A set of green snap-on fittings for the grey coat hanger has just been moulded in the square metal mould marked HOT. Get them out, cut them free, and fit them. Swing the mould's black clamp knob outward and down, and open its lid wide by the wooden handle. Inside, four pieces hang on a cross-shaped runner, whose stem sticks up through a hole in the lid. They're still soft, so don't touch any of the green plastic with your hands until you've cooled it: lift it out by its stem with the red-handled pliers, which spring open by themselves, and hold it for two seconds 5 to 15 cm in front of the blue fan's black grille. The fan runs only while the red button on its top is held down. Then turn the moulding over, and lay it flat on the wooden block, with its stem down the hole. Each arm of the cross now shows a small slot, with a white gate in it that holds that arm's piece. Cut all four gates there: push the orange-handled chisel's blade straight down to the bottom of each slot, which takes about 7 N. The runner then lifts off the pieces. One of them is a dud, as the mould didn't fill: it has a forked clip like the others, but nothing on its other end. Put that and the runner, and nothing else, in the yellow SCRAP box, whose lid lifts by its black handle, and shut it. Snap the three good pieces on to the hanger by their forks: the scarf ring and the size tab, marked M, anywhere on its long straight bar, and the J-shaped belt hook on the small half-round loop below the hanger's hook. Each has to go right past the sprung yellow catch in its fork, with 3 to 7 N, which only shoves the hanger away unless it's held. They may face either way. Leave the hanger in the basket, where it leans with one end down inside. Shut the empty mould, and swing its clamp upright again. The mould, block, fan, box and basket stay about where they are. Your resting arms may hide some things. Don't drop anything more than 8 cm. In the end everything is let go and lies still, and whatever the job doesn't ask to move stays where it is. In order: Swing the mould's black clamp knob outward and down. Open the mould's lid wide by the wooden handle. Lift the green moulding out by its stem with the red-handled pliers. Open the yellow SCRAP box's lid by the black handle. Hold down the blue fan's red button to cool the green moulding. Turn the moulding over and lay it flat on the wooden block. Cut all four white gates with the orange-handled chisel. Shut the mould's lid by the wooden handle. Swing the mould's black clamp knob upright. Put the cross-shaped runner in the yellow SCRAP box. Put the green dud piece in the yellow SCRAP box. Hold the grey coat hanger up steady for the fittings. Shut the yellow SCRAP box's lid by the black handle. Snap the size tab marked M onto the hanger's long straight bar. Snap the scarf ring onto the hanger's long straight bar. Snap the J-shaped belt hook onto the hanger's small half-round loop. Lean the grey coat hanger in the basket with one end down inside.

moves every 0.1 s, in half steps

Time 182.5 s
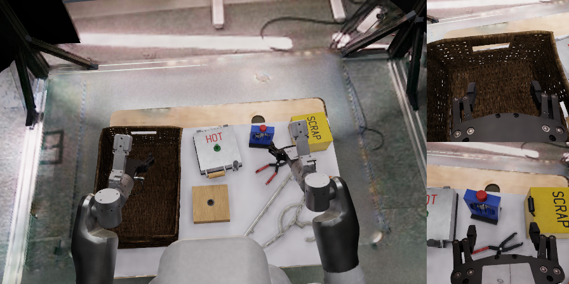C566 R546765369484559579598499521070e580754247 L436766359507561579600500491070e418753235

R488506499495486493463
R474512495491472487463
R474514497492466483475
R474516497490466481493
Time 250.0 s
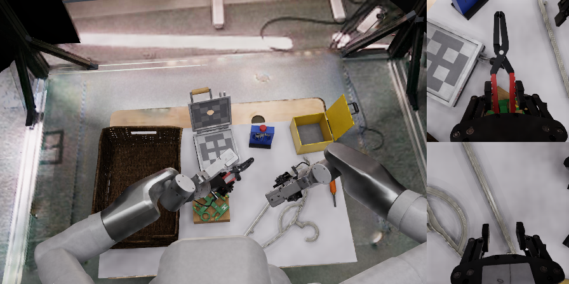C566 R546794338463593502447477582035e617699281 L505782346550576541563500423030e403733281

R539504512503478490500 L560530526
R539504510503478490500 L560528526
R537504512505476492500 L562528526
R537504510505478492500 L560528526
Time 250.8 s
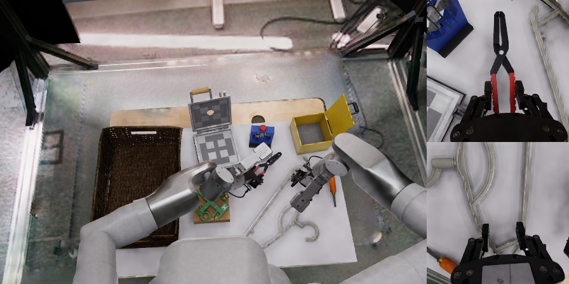C566 R561796341475597497420481557035e617698283 L529795356550576541563500422030e427736292

R537504510505476492500 L560530526
R537502512503478492500 L560530524
R545504512505474490500 L535522515
R553506515507468489500 L512516505
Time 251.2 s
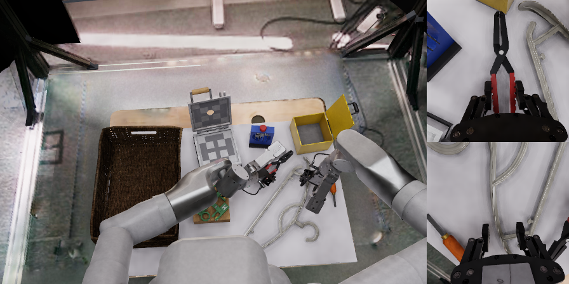C566 R570797343482598496409485538035e616698284 L538801359550576541563500422030e437736294

R557506514505466486500 L498516504
R557506514505466486500 L500516502
R549504513507468489500 L502516498
R541504510505474490500 L502514498
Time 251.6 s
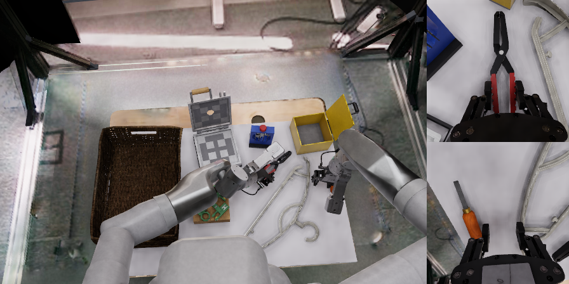C566 R579798345491600497402492516035e616697284 L538803360550576541563500422030e438736294

R535502507503480492500 L502510498
R522502506502490496500 L502506500
R516500506502492496500 L504506498
R520500504502490496500 L502506498
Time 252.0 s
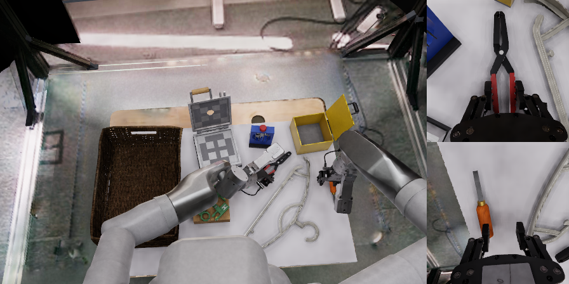C566 R585799347496600498400496504035e616697284 L538805360550576541563500422030e438737294

R520502504502490496500 L502504498
R520502504502492496500 L502504500
R516502502502492496500 L502504500
R518500502502492496500 L502504498
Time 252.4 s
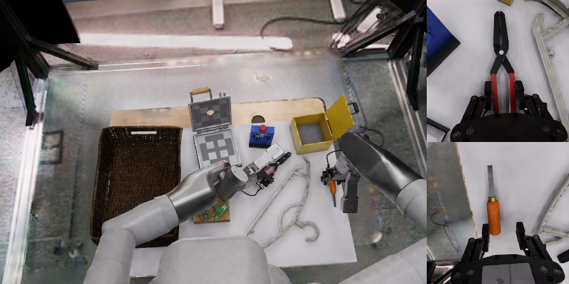C566 R588799347499600500400499497035e616697284 L538806360550576541563500422030e438737294

R516502502500492498500 L502504498
R510500501 L502504498e499492508
R504500500 Le499492508
L498498504
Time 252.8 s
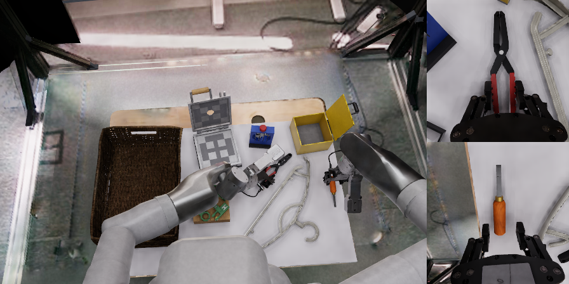C566 R590799347500600500400500494035e617697283 L538807359550576540563500422030e438736295

L498498504
L500498504
hold
hold
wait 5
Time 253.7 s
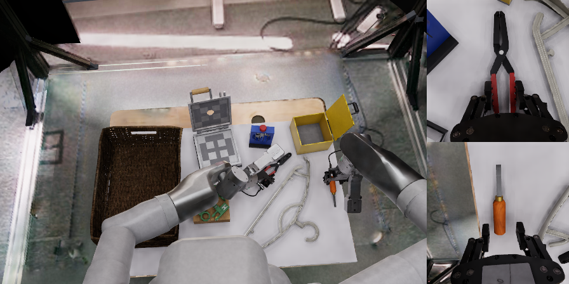C566 R590799348500600500400500494035e616698283 L538807359550576541563500422030e438736295

R502516500 L500500500500500500536
R504528502500502500500 L500500500500500500536
R506530501 L500500500500500500526
R506518499 L500500500498500500507
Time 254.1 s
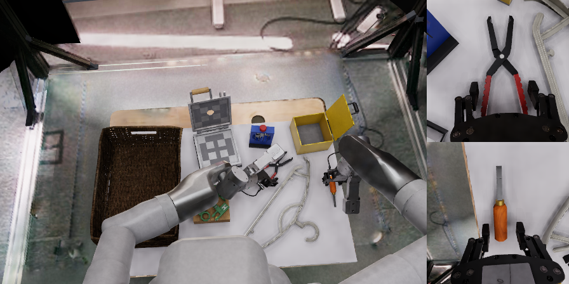C566 R590803348499600500400499495035e616699284 L538807359550576541563500422065e438736295

R504516498
R502516500
R502518498
R502518500
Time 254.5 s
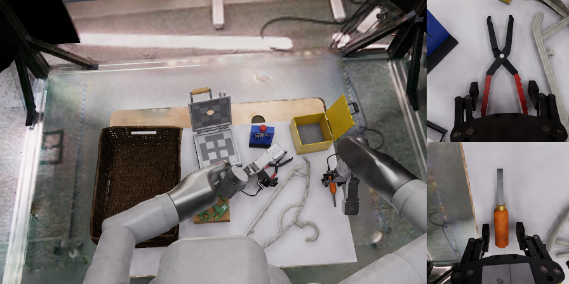C566 R590806348499600500400499495035e615700285 L538807359550577540563500422065e439736295

R502518500e495494512
R502516498e495492512
R504508500
R502502504
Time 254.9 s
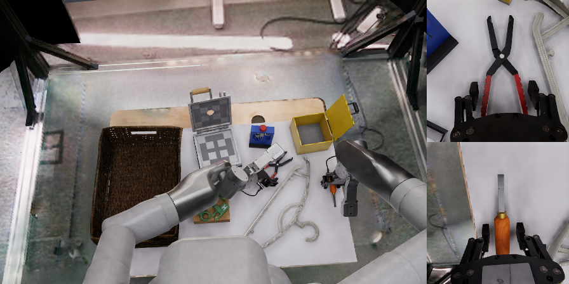C566 R590809347499600499400499495035e614699287 L538807359550577540563500422065e439736295

R502500504
hold
hold
hold
R502500502500502498465
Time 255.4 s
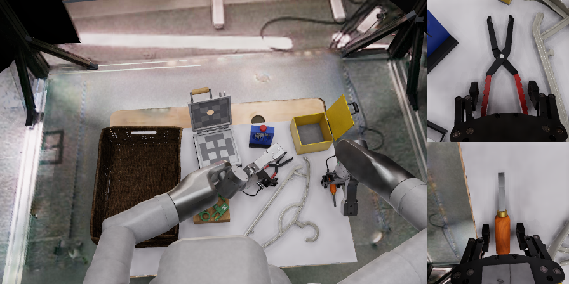C566 R590809348500600500400500495029e614699287 L538807359550577540563500422065e439736295

R502500500500502500465
R498500500500500500477
R502500500500500500484
R500500500500500500484
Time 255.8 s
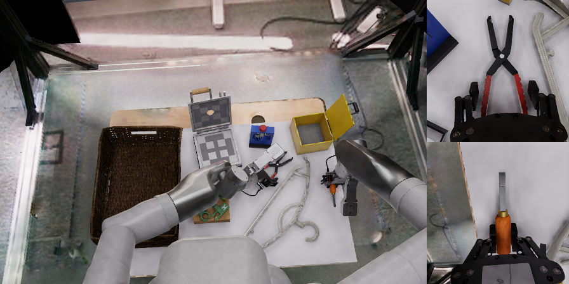C566 R590809348500600500400500496017e614699287 L538807359550577540563500422065e438735295

R500500500500500500484
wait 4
R500488500 L500474500
R500476500 L498448500
R496460496502514500490 L491428511504502502500
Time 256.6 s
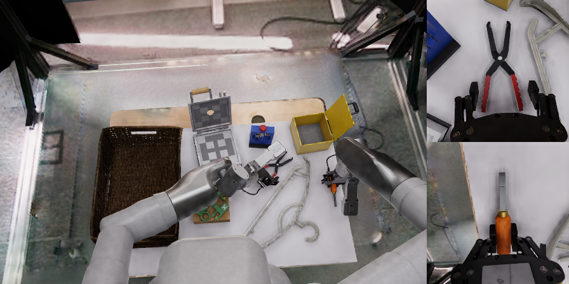C566 R590807348500600499400500496017e615699287 L538802359550577540563499422065e437735295

R493452493502528500490 L480428520506502505500
R496468496500554500490 L469434531509504507500
R500488502500578500490 L458444536509506511500
R502498500500562500490 L465460531507506511500
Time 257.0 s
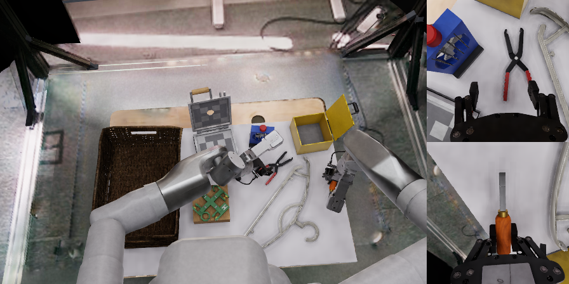C566 R589801347500600500406500535017e616696284 L532790363547578541560506420065e433730299

R500500496500562500490 L465460533509506509500
R500500496500578500490 L459456532509508511500
R500500496500562502490 L463464531507504511500
R500500496500562502490 L465462533507504511500
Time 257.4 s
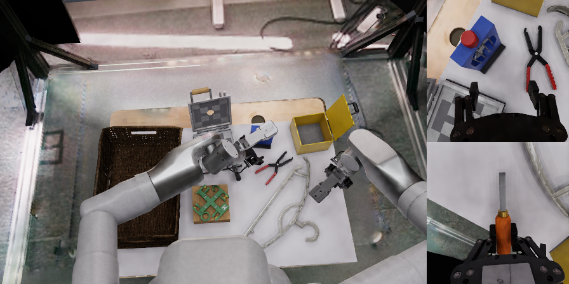C566 R589801347500600501438499578017e617697282 L525781370543580543556514418065e428722303

R500502496498578500490 L461458532509508513500e475444526
R500500496498564500490 L461462532509506511500e476444522
R498500496500562500490 L458464534509506511500
R496500498500578502490 L454462536509508513500
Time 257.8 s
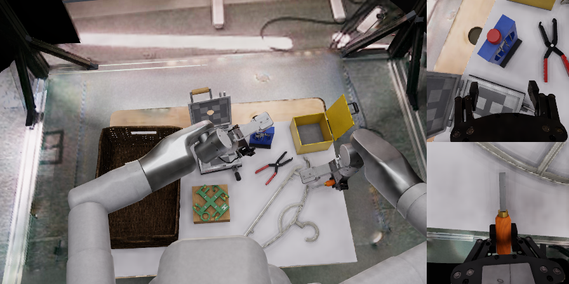C566 R590801347500600500486500599017e617698282 L517774376539581545550522416065e424712307

R498502496500562502490 L459466532509506511500
R500502498500562500490 L459468532509504511500
R500500498498578500490 L454468536509506515500
R498500498498562500490 L458470534507506513500e487442511
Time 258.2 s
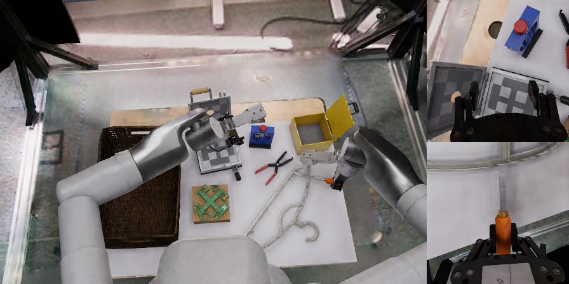C566 R590801347500600500537500593017e617700281 L509767382534581547544531416065e421703309

R498502498500562502490 L454472536509506513500e487442509
R498502498500578502490 L446472541511508515500
R500502498500562500490 L452474538509506513500
R495514493500538500490 L452476538509504513500
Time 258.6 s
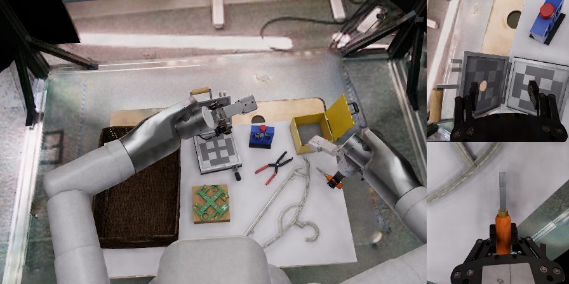C566 R590801347500600501574499567017e617704280 L501762389530581550536539415065e418693310

R491524489498528502490 L448478539509506515500
R491524489498520502490 L452480536507506513500
R497522494500508500490 L452480538509506513500
R498520496 L452482538509506513500
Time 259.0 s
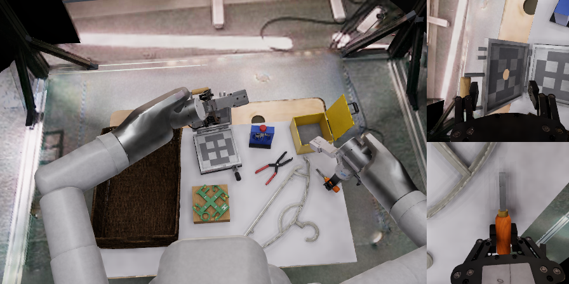C566 R589805346500600501581500558017e616708279 L493758395526581553529546416065e417688311

R498518498 L452484536507504511500
R500512500 L470490521505502507500
R500508500 L474492516503502506500
R500506498e499490508 L476494516503504506500
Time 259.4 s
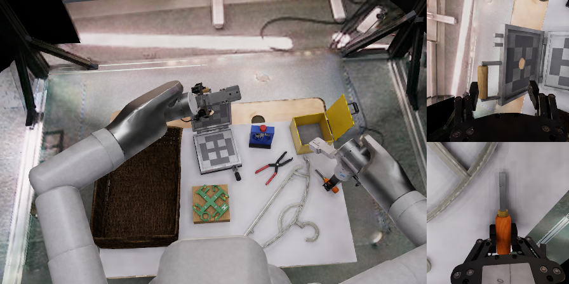C566 R589807346499600501581500558017e616709279 L487756400523580555524550417065e417684310

R500508498e499488510 L476492520505504507500
R504504500 L479494514503502506500
R504500502 L483494510
R502502500 L485494511502502504500
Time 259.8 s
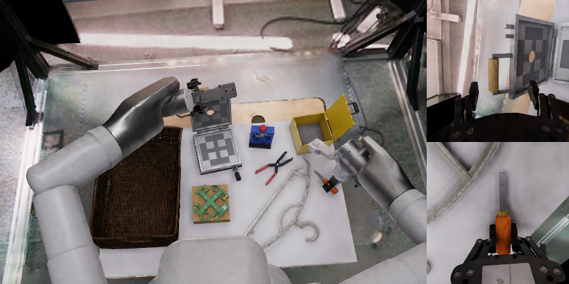C566 R589808346500600501581500558017e615707280 L482754403521580556521553418065e416682310

L485496511
R500504500 L485498511504502504500
L487498509
Re499488508 L491498505
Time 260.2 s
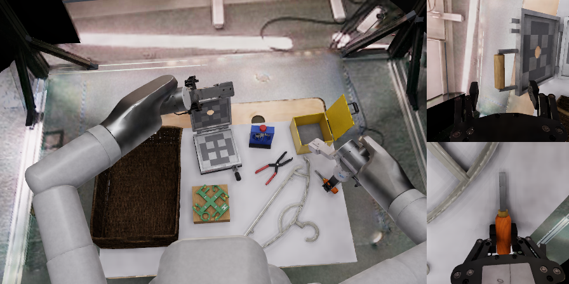C566 R589808346500600501581500558017e615707280 L481753405520580557518554418065e416681310

Re499488508 L494498503
R504498500 L496500502
R504498500 L496502500
L496502500
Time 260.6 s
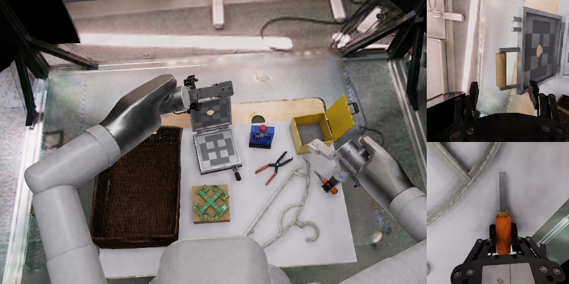C566 R588809346500600501581500558017e615706281 L480753405520580557519554418065e416681310

hold
hold
hold
hold
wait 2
